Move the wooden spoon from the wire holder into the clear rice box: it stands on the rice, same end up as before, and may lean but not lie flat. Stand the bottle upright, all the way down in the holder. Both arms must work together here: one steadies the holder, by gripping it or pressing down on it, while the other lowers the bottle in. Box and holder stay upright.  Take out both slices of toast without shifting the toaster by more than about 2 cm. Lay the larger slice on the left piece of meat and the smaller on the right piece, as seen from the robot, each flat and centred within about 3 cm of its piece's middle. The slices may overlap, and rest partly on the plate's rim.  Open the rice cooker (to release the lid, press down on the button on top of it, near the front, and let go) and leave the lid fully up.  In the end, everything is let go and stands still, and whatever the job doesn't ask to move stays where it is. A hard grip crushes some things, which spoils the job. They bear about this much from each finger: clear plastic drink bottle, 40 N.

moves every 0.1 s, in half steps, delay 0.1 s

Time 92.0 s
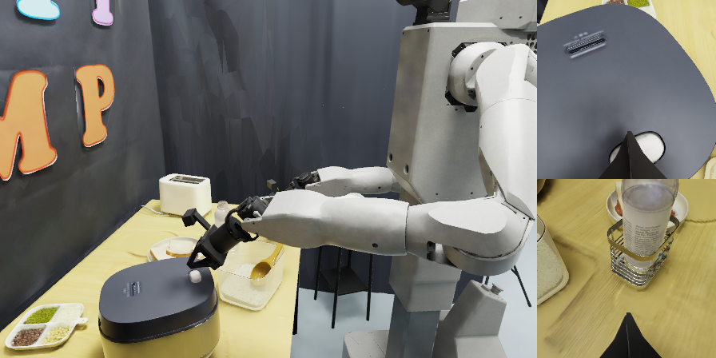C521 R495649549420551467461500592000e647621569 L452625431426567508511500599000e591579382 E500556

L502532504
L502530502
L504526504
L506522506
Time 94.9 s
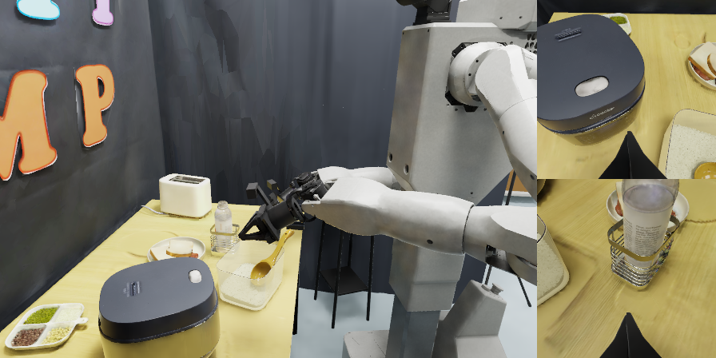C521 R495649549420551467461500592000e647621569 L482611444417554510512500599000e613578371 E500556

Le508504504
L504504502
L504506506
L504506506
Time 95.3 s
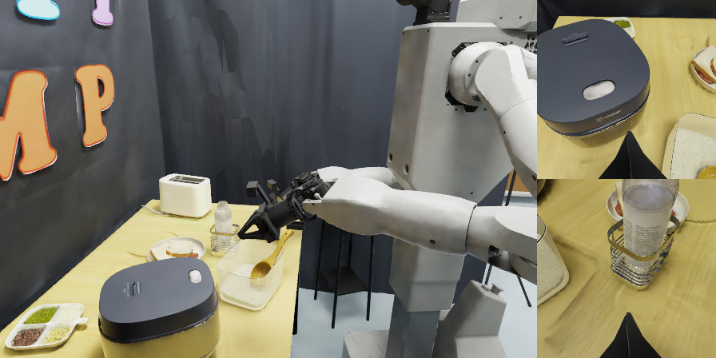C521 R495649549420551467461500592000e647621569 L482610442416553509511500599000e614578371 E500556

L506506504
L506504504
L504504504
L504504502
L504504502
L504504502
L504504502
L482512495500500496500
L459518488498500492500
L439522481499500490500
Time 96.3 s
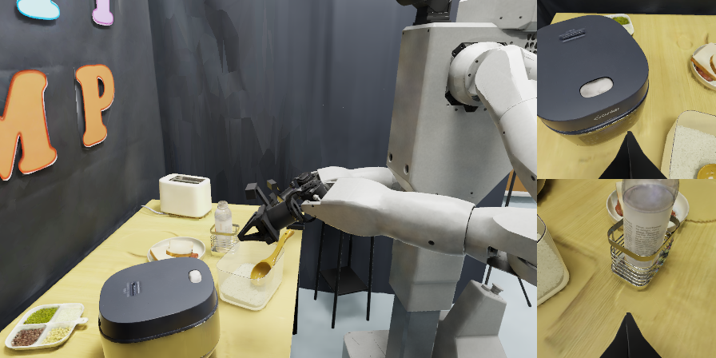C521 R495649549420551467461500592000e647621569 L481613441417555509511500599000e613579372 E500556

L427508482500500492500
L441502485500498494500
L441504485500498494500
L437512484501500490500
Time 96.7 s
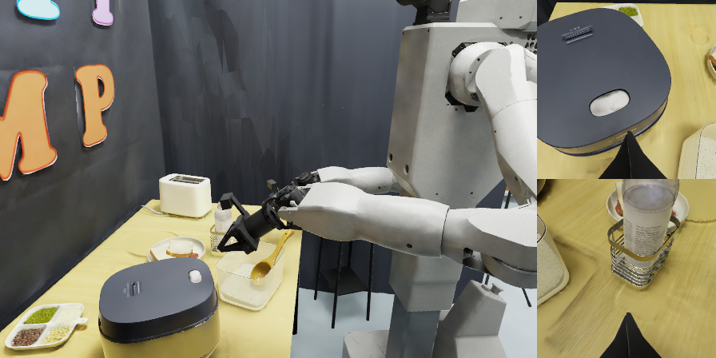C521 R495649549420551467461500592000e647621569 L469616437421560508511501599000e604581376 E500556

L447514487498500492500
L445510487498500494500e458506530
L443518487500500492500
L455518489500498492500
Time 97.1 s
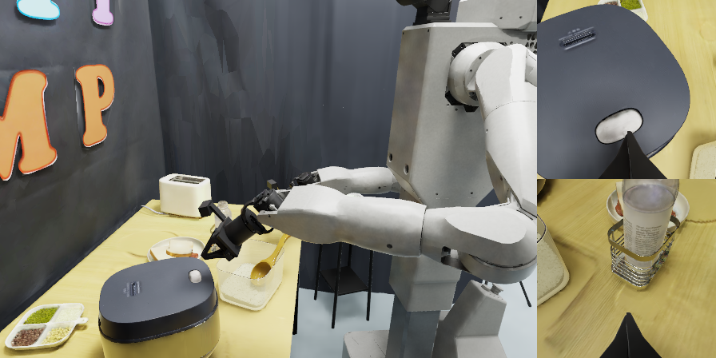C521 R495649549420551467461500592000e647621569 L457622433426566508511501599000e596582381 E500556

L474518497
L490526503
L496522502
L500524504
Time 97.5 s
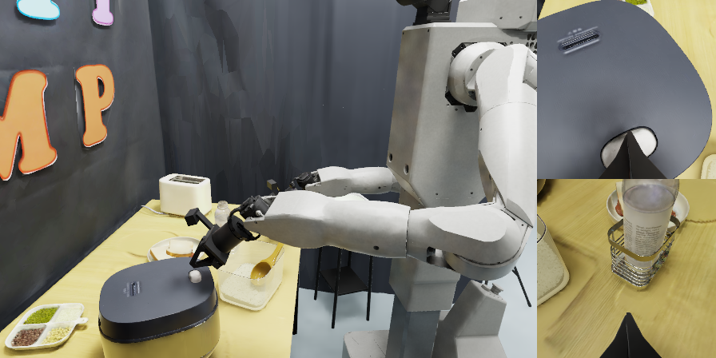C521 R495649549420551467461500592000e647621569 L453625432426567507511501599000e593583384 E500556

L498524504
L498522502
L502520502e500496500
L502516502
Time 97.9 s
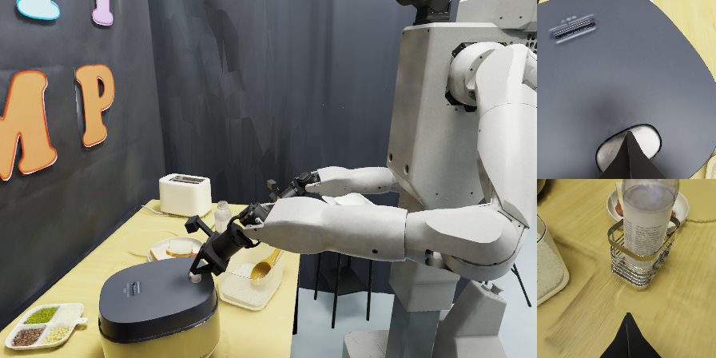C521 R495649549420551467461500592000e647621569 L453630433426567507511501599000e592584385 E500556

L500512498
L500514500
L500518498
L500518498
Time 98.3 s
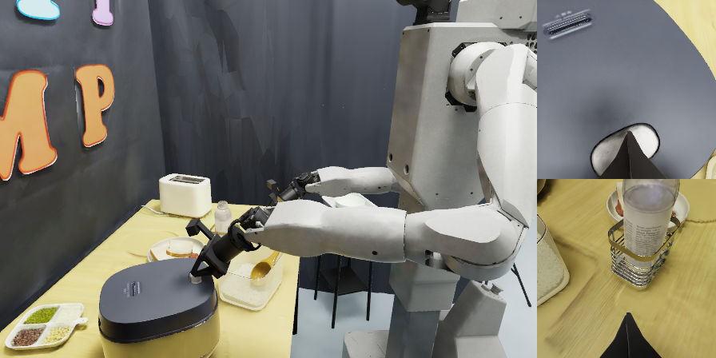C521 R495649549420551467461500592000e647621569 L453631433426567508511500599000e592584385 E500556

L502518498
L504518498
L504516496
L506516496
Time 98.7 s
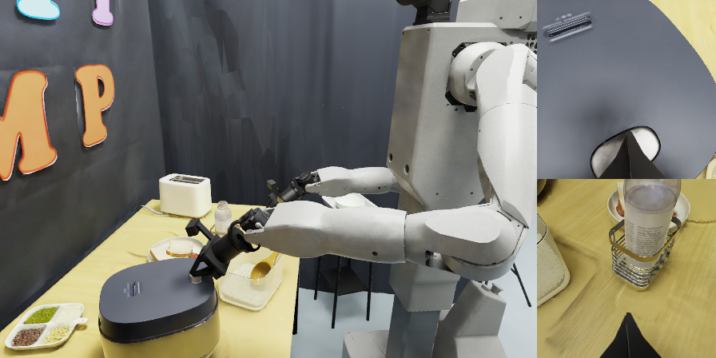C521 R495649549421551466461500592000e647621569 L452631433425566509511499599000e593584385 E500556

L506516496
L504516496
L506518496
L506516496
L504516496
L504516496
L506516496
L506516496
L504516496
L506518496
L508492496
L510468499
L520446501498500498500
L528432506500502502500
L545448513502502506500
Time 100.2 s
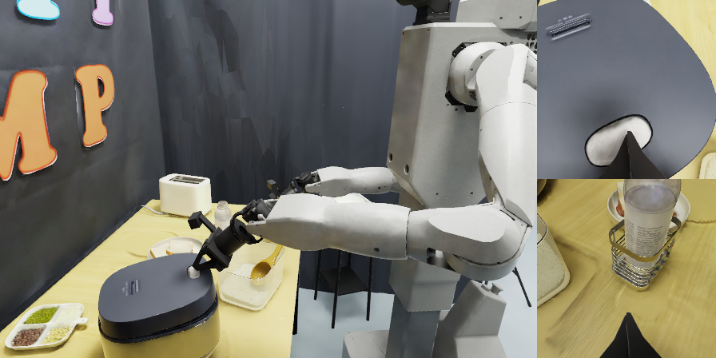C521 R495649549421551466461500592000e647621569 L455625434426567508511501599000e594583384 E500556

L563470516502500508500
L577490520502500508500
L557508517
L549496513500500506500
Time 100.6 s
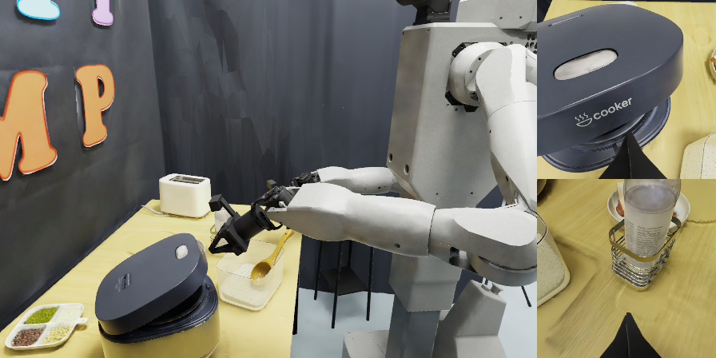C521 R495649549421551466461500592000e647621569 L468619439422562510512500599000e603582378 E500556

L547480511499498510500
L551474515501500510500
L545488511502500506500e539502488
L530496504e526504496
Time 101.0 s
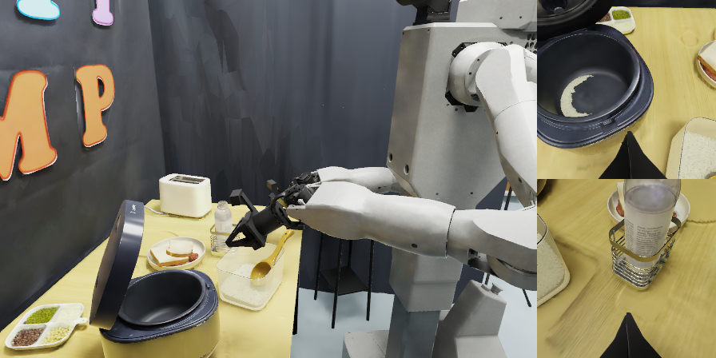C521 R495649549421551466461500592000e647621569 L476615442419557510512500599000e609582375 E500556

L524496503
L522492505500500504500
L520488505
L518494501
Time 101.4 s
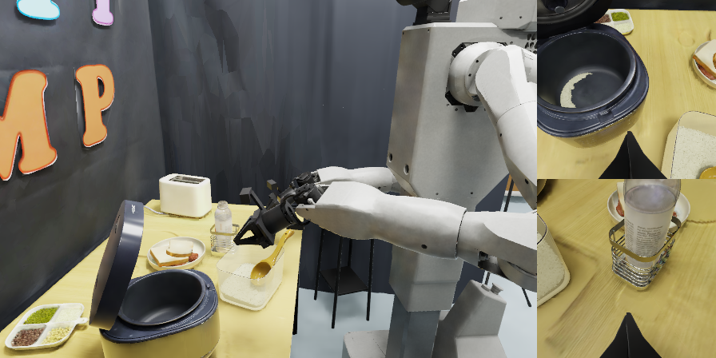C521 R495649549421551466461500592000e647621569 L479614443417555510511500599000e612582374 E500556

L516496501500500502500
L514492503
L514492503500500504500
L514492501
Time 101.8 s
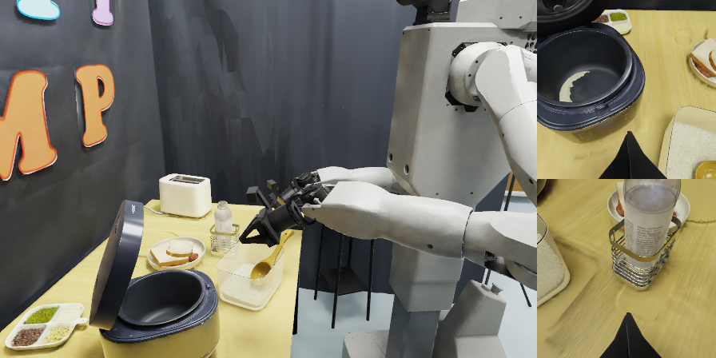C521 R495649549421551466461500592000e647621569 L483614444417554510512500599000e615582373 E500556

L508496500
L504498498
L500496498
L500496496
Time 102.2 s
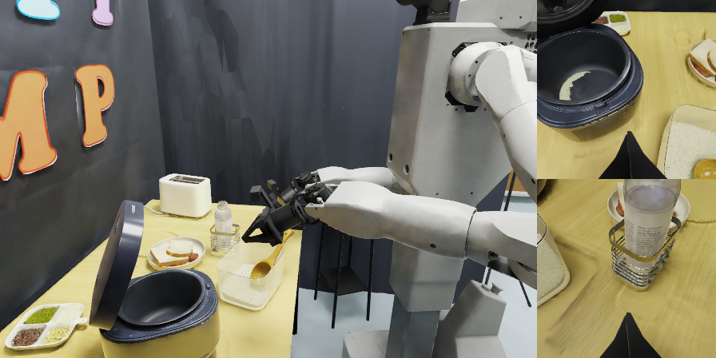C521 R495649549421551466461500592000e647621569 L484614444416554510512500599000e616581373 E500556

L500496496
L500496498
L500496498
L500496498
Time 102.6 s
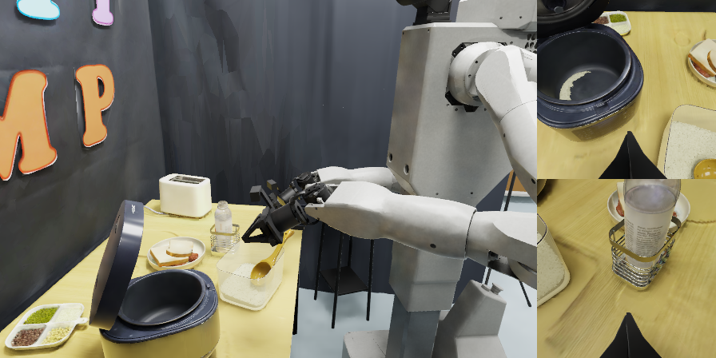C521 R495649549421551466461500592000e647621569 L484614444416554510512500599000e616581373 E500556

L500496498
L500496498
hold
hold
